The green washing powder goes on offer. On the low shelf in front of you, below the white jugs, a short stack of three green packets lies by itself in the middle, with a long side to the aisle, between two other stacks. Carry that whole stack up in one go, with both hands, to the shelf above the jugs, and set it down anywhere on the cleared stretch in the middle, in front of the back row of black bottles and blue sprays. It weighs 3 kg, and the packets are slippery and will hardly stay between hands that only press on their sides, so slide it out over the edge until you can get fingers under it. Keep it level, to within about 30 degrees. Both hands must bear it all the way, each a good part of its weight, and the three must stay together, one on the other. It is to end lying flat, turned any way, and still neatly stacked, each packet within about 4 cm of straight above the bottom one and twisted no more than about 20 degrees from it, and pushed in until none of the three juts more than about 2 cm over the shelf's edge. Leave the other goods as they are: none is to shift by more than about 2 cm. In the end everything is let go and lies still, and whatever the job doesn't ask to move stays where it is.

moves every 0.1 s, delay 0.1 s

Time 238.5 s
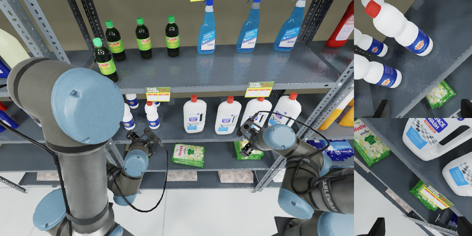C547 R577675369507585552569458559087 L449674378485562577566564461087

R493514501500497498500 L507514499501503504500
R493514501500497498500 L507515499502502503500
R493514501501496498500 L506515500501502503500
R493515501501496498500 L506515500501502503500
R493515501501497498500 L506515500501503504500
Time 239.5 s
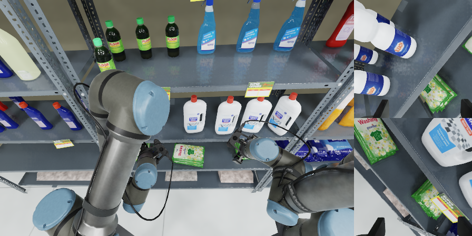C547 R571689370506583555559452565087 L455689377485558580555572458087

R493515502501497498500 L506515500501503503500
R493515501501496498500 L506516500501503503500
R493515502501496498500 L505516500502503503500
R492514502501496498500 L506516500502503503500
R493514502501497498500 L506515500501503503500
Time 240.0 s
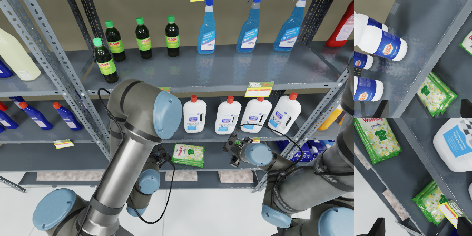C547 R567696370506582557554450567087 L457696377487555582550576457087

R493514502501497498500 L506515500501502503500
R493514502501497498500 L505515500501502503500
R492514502501496498500 L505516501502503503500
R492514502501496498500 L505516501501503503500
R493515502501496498500 L505516501501503503500
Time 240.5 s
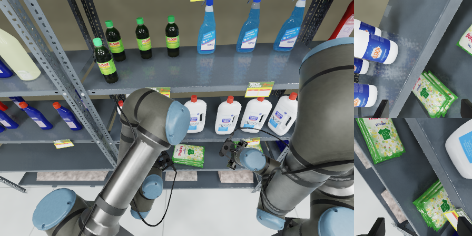C547 R564702371505581558549447569087 L460703377488553584544579457087

R493515503502497498500 L506515501501503503500
R493515503502497498500 L505515501501504503500
R493515503501497498500 L505515501501504503500
R493515502501496498500 L505516500501503503500
R493514502501496498500 L505516501502503502500
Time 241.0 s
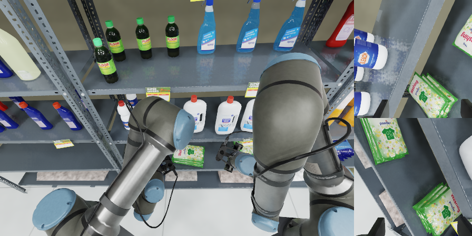C547 R562708372505580560544445571087 L462709378489552585539581456087

R493515502502496498500 L505516501502503502500
R493514503501497498500 L504516502501503502500
R494515503502497498500 L505516502501503503500
R493514503502497498500 L505515501501504503500
R494515502502496498500 L505516501501504503500
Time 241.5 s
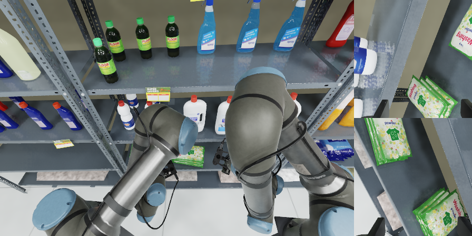C547 R559715373504578562538442571087 L464716378491550586533583456087

R493515503501496498500 L504516501501504502500
R494515503501496498500 L504516502501503502500
R493515503502497498500 L504515502502503503500
R494515503502497498500 L504515503501503503500
R493515503502496499500 L503516502502504502500
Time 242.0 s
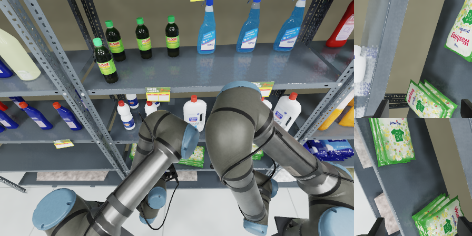C547 R555722374503576564532438572087 L466723379494547588527586456087

R494515503502496499500 L503516503501504502500
R494515503502496498500 L503516503501504502500
R494515503502497498500 L504516503501504503500
R494515504502497498500 L504516503501504502500
R494515503502497498500 L504516503502504502500
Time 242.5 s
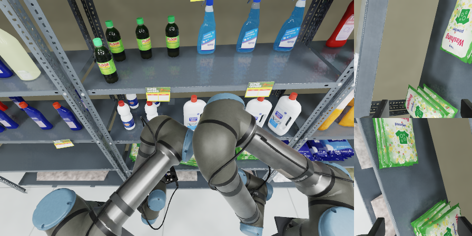C547 R553729375501575566527436572087 L467730380498546589521587456087

R494515503502496498500 L503515503501503502500
R494514503502496498500 L503516503501504502500
R494515504502496499500 L502515504501504502500
R494515504502497498500 L502516504501504502500
R494515504502496498500 L502516504501504502500
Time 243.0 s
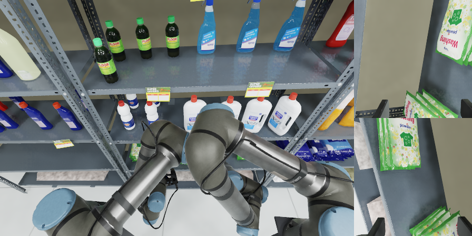C547 R550735377499573569521433571087 L468737382502544590516588456087

R495515504502496498500 L503516504501504502500
R495515504502496499500 L502515504502504502500
R495515504502497499500 L503515504502504502500
R495514505503497498500 L502515504501504502500
R495515505503497498500 L502516505501504502500
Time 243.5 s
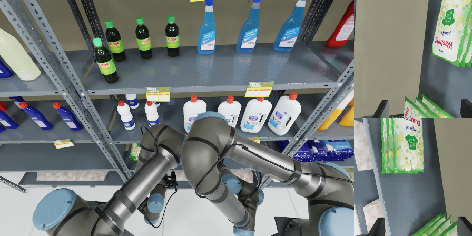C547 R548743379497570571514430570087 L470744384507542590510590457087

R495515505503496498500 L501515506501504501500
R495515504502496499500 L502516506501505501500
R495515505503496499500 L502515506501505501500
R495515505503497499500 L502516506501505502500
R495515505503497498500 L501515506501504502500
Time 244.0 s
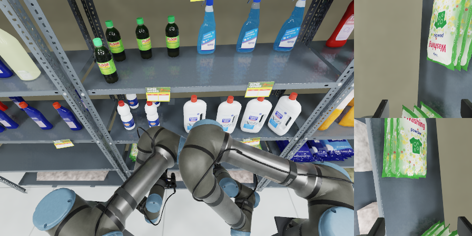C547 R545750381494567574509426567087 L471751387513541590505591458087

R495515504502496498500 L501515506501504502500
R495515505502496499500 L501515505501504501500
R496515505503496499500 L501515506501505501500
R496514505503497499500 L501515507501505501500
R496514506503497499500 L501514508502505501500
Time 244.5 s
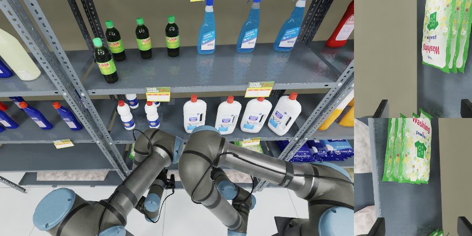C547 R543756383491564576504424565087 L471757389517540590500591459087

R495514506503496499500 L500514508501505501500
R496515506503496499500 L500514508501505501500
R497515505503496499500 L500515508501505502500
R497515506503497499500 L501515508501504501500
R497515506503497499500 L500514507501504501500
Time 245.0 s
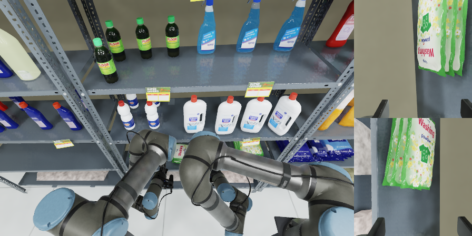C547 R541762385488561578499421561087 L471764393524539589495592461087

R496514506504497499500 L500514508501505501500
R497514506504496499500 L500514509501505501500
R497514506504496499500 L500513510501505501500
R497514507503496499500 L500514509500505501500
R497514507503497499500 L499514509500505501500
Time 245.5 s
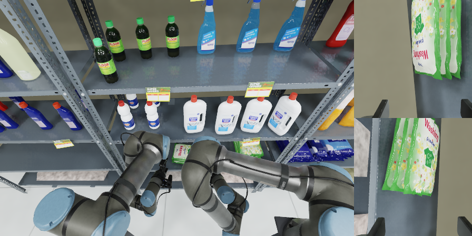C547 R539769388483556581494417556087 L471770397530538588491593463087

R497514507503497499500 L499514510500505501500
R497514506503496500500 L499514510501505501500
R497513506503496500500 L499513509501505501500
R499509504502498500500 L500509505
R499507503502498500500 L500507505500503500500
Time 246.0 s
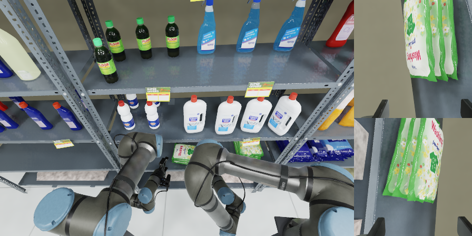C547 R538775391480553582490415552087 L471775401536537586487593465087

R499507504502498500500 L500507506
R498509505502497500500 L499509508500503501500
R499509505502498500500 L499508507500503501500
R499508504 L499508507500504501500
R499507503502498500500 L499507506
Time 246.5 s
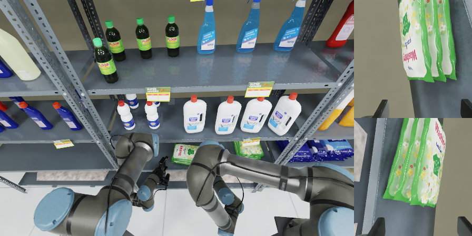C547 R537778393477550583489414549087 L471778404539538584485593466087

R499506503 L499506505500502500500
R500506503502498500500 L499505504
R499505503 L500505504500502500500
R499505502501499500500 L500505504
R499504502501499500500 L500505503500502500500
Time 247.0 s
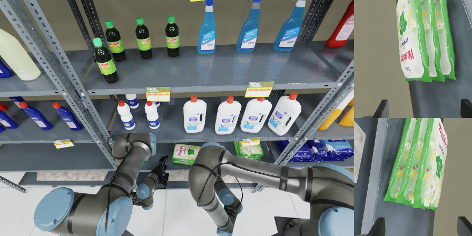C547 R537780394475548584488412547087 L470781407542537583484593466087

R500504502 L499504503
R500503502 L499504502500502500500
R500503502501499500500 L500503502
R500504501 L500503502
R500503501 L500503502500501501500
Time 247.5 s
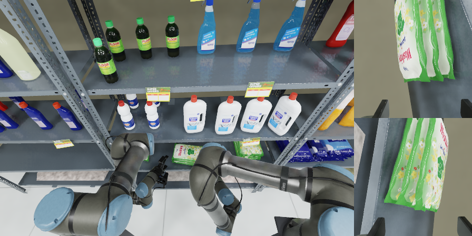C547 R536782395474547584487412545087 L470782408544537582483593467087

R500502501 L500503502
R500502501501499500500 L500503502
R500503501 L500503502500501500500
R500503501 L500503501
R500503501 L500503501
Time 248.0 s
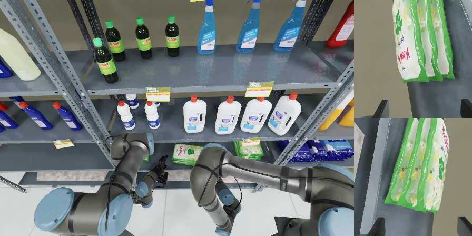C547 R536783396473546584487411544087 L470783409545538581482593467087

R500503501 L500502501
R500503501501499499500 L500502502500501500500
R500503502 L500503502
R500502501 L499503502
L500502500
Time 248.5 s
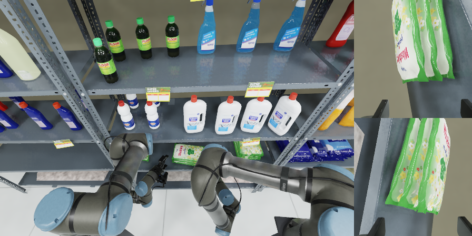C547 R536784396472546585485411543087 L470784410545537581482593467087

hold
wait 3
R501504506 L501503505499501500500
R501506511 L503506510499502501500
R503508515499499500500 L505507514498502501500
R502505509 L504503511
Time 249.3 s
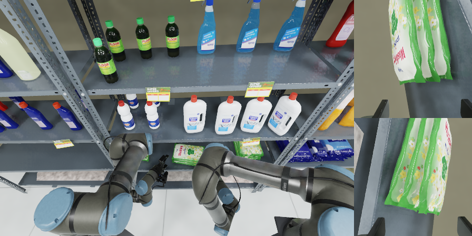C547 R536785399472546585485411543087 L471786412546539580481592466087

R502505510 L504503510499501501500
R501506511 L503504512499502501500
R503508515499500500500 L505506515
R502506509 L503503511
R502505509 L504503510499501501500
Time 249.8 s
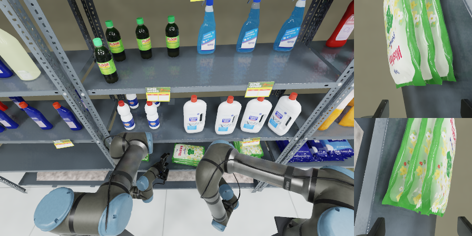C547 R538789404472547584485412545087 L473789417548541578479591465087

R500504511499500500500 L503505510
R502507515 L505506514499502501500
R502505510 L503503511
R501504511 L504504509499502501500
R502506511499500499500 L504504511498501501500
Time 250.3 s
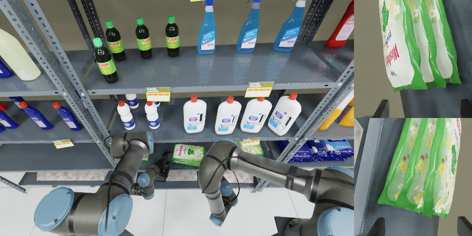C547 R538791409472548583485412546087 L474791421549543576477590463087

R503508515 L505505515
R502505509 L503503511499501501500
R500503510500499500500 L503503511
R501505511 L504504511499502501500
R502506514499499500500 L505504513
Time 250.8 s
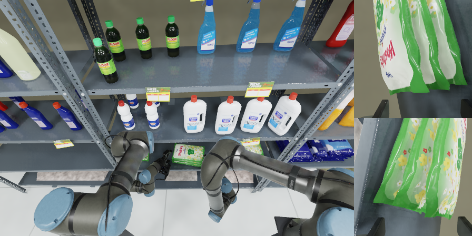C547 R538794413472549582484413546087 L475793425549546574475589462087

R501506513 L506504512499501501500
R499504512 L507502512
R497502512 L508502511
R497502510 L508500510
R496501508 L508499507
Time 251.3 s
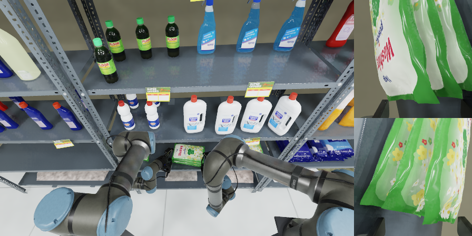C547 R538796419471550582484413547087 L479795431549547573474588461087

R494500506 L508499504
R494500503 L508498502
R492499503 L508498501
R492498503 L507498500
R493498503 L506498501
